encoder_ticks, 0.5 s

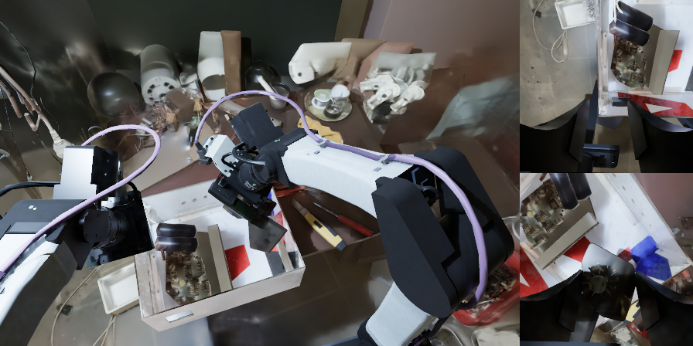R joints 20 97 62 -26 -17 -27, 341 -58 174, 33 44 -84, 79 -62 -2, 67. L joints -15 74 57 -49 -8 -16, 264 163 234, 43 2 -90, 5 -100 0, 49. Camera -10 -3 797, 54 -14 -83, -26 -97 0
2277,3154,2753,1750,1851,1738,67,1880,2891,2698,1495,1959,1865,49

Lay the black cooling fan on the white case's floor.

2290,3109,2732,1740,1799,1680,26,1880,2891,2698,1495,1959,1865,50
